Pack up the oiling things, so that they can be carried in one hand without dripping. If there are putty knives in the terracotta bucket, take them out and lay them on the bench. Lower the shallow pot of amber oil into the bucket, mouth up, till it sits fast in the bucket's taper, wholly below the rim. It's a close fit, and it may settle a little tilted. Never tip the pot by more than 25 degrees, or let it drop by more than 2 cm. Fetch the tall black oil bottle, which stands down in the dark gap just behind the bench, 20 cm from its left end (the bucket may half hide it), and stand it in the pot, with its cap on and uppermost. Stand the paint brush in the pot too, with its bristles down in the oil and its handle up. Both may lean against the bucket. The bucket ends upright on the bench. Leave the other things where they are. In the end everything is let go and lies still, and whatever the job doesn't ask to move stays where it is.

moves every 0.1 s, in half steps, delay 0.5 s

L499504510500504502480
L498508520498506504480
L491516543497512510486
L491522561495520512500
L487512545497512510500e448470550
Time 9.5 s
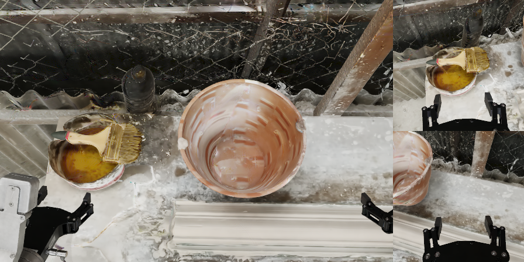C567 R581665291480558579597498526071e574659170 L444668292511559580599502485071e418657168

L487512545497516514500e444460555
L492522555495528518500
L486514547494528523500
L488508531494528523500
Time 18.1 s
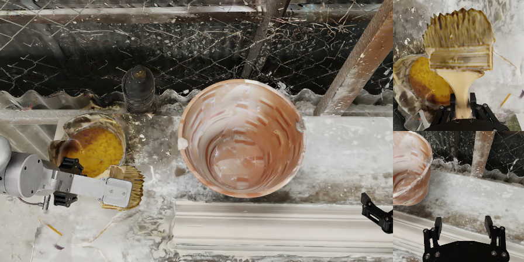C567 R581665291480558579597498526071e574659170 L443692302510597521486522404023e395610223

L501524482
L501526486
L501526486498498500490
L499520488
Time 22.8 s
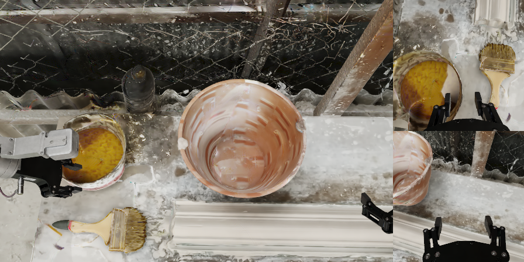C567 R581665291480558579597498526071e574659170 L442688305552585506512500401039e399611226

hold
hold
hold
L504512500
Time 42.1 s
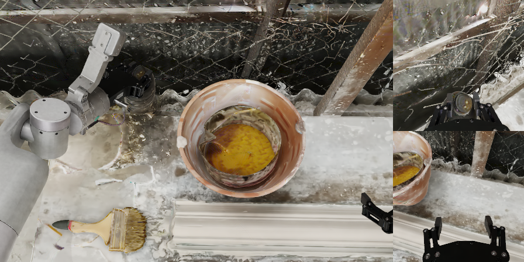C567 R581665291480558579597498526071e574659170 L472677360544552574586500449032e426620238

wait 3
L500488500
L500476500
L500442502
L502410504
L504384506
L506374506
L518372501
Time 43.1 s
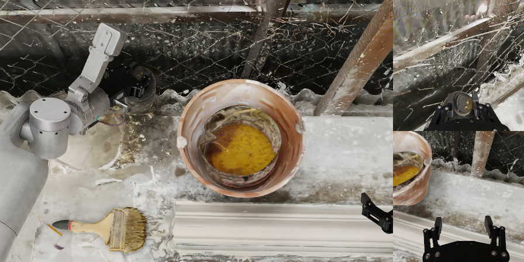C567 R581665291480558579597498526071e574659170 L472677360544552573586500449030e426620237

L530376496
L547384490
L559386487502502498490
L567386483e523482514
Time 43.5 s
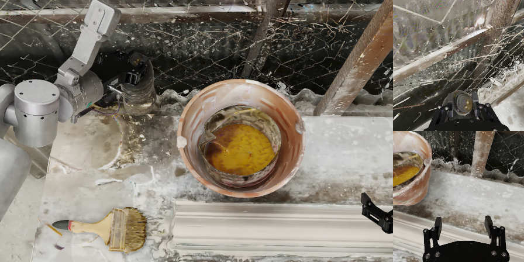C567 R581665291480558579597498526071e574659170 L472661359543553573586500449030e419615237

L571386482e529484516
L574396474502506496490
L575406464498510496490
L567430463496512496490
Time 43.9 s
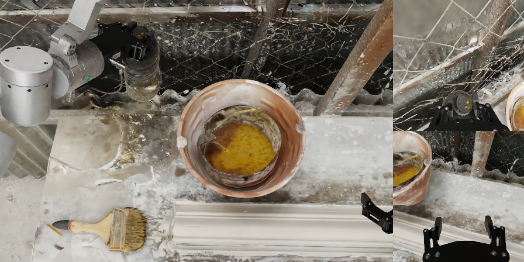C567 R581665291480558579597498526071e574659170 L477641358543553573586500449030e416609238

L563452461496514496490
L557464459494514496490
L534472477498508496490
L539484481498508496490
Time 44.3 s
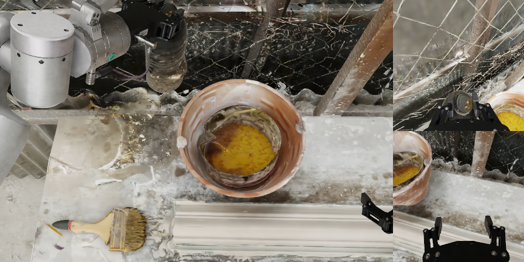C567 R581665291480558579597498526071e574659170 L490622353545554571585499448030e421605241

L552496472494510496490e513482507
L569498464492514497490e519478509
L558512475496512498490
L553528480494510496490
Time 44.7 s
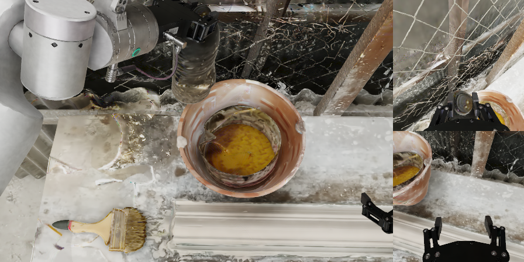C567 R581665291480558579597498526071e574659170 L504612344552557563579494440030e425601243

L547536484494508498490
L529520492498506498490
L516520497
L510526501500500498490e498496500
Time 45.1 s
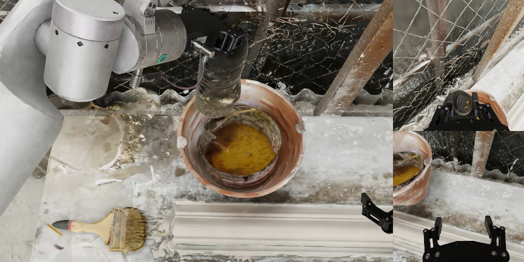C567 R581665291480558579597498526071e574659170 L515613338558559556574489434030e428598244

L510530497498502500490e498494500
L504518502
L504512504
L506510500
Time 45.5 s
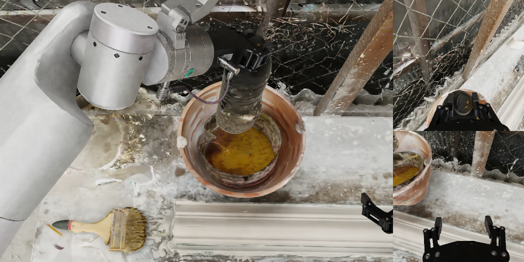C567 R581665291480558579597498526071e574659170 L523618335562560551570486430030e432599245

L504512500
L502510500
L502512500
L502510502e496494500
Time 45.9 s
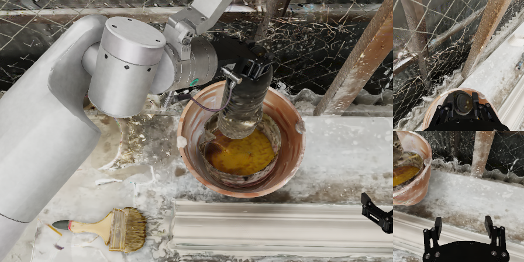C567 R581665291480558579597498526071e574659170 L524624335562561549570486430030e431600245

L500506502e496490500
L496496504
L498492504
L502492502
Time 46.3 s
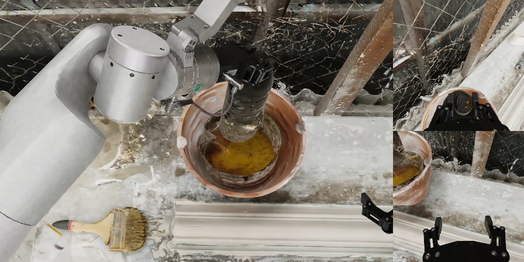C567 R581665291480558579597498526071e574659170 L525627334562561549570486430030e431601245

L502492502
L502494502
L500496502
hold
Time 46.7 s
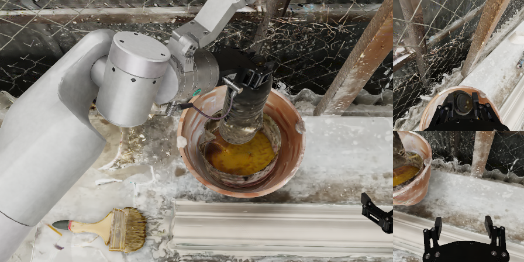C567 R581665291480558579597498526071e574659170 L525629334562561549570486430030e431600245

hold
hold
L500512502
L498524502
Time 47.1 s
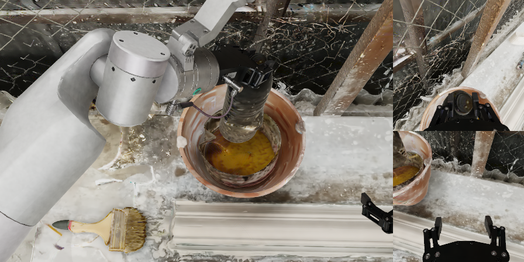C567 R581665291480558579597498526071e574659170 L525628334562561550570486430030e431600245

L498542502
L498548502
L496544500
L500532498
L500526500
L498524500
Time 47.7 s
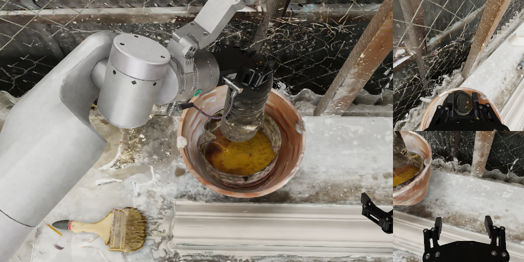C567 R581665291480558579597498526071e574659170 L525630335563560550570486429030e431601245

L500524498
L500522498
L500520498
L500520498
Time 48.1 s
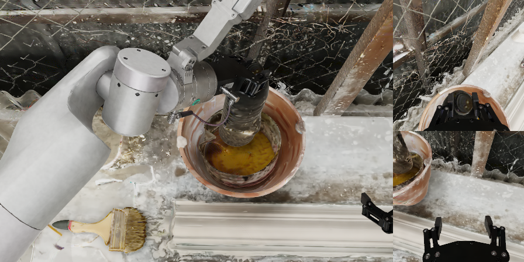C567 R581665291480558579597498526071e574659170 L525637336562560550570486430030e431604244

L500520498
L500516498
L502510498
L502506498
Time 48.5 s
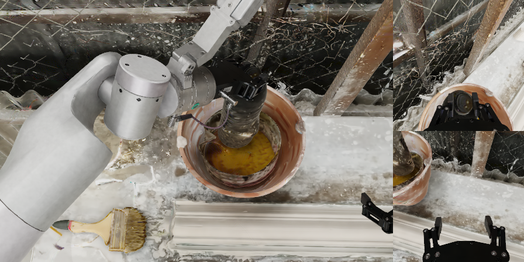C567 R581665291480558579597498526071e574659170 L525640336562560550570486430030e431605244

L502504498
L500506498
L500506498
L500504498
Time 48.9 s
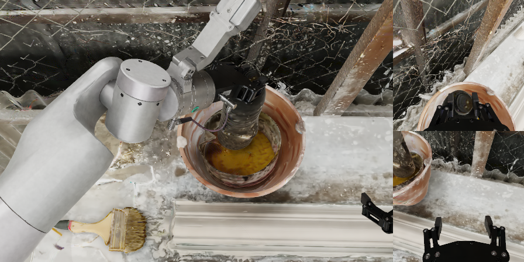C567 R581665291480558579597498526071e574659170 L525642336562560550570486430030e431606244

hold
hold
L500502498498500500521
L500502498498500500521
L500502500498500500518
L500502500500500500506
L498500500
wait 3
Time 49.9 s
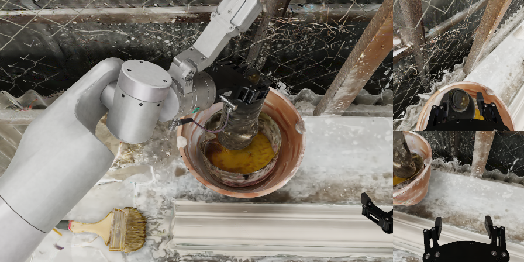C567 R581665291480558579597498526071e574659170 L525643335563560549570485430047e431606244

hold
L496494496
L494488494
L479480486
L468472476500502500500
L452486472500506502500
L441504466500508504500
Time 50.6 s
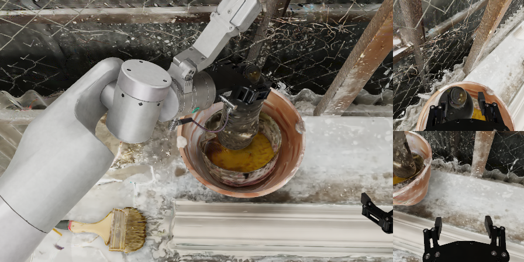C567 R581665291480558579597498526071e574659170 L525643335563560549570486430050e430606243

L454510478500506504500
L458526479498508504500
L454538474498510504500
L442546474500508506500
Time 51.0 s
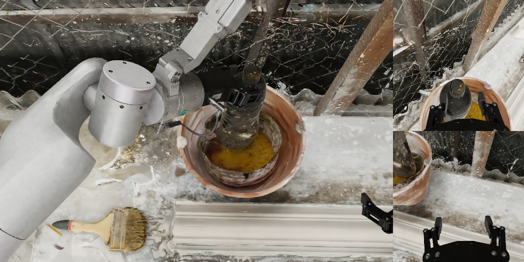C567 R581665291480558579597498526071e574659170 L520639331563561548568486429050e425606242

L466530481500506504500
L466528481498506504500
L458536475500510504500
L442546474500510506500e464512473
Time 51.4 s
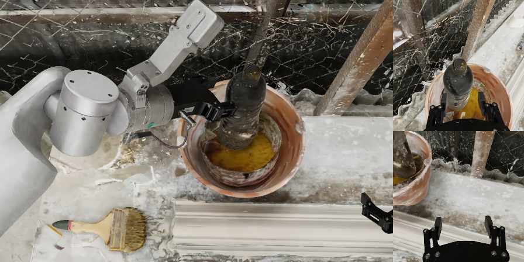C567 R581665291480558579597498526071e574659170 L510642326565562544564487424050e415605239

L464532481498506504500e478512482
L466526481498508504500
L458532473500514506500
L442542474501514508500
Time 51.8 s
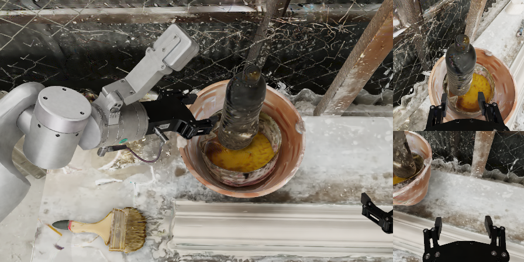C567 R581665291480558579597498526071e574659170 L502648322565564541560489421050e408606235

L465526483500510504500
L463526483498510506500
L452534476501516508500
L440540477501518510500
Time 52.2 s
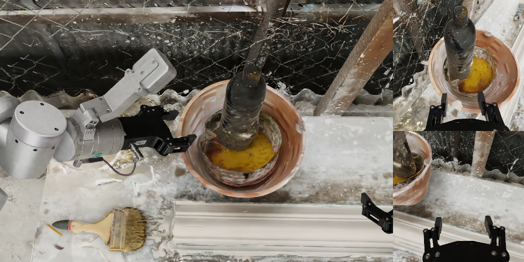C567 R581665291480558579597498526071e574659170 L493655317566566536554491416050e402607231

L461526485499512508500
L463524487501510508500
L454532478501518508500
L440540473499518510500
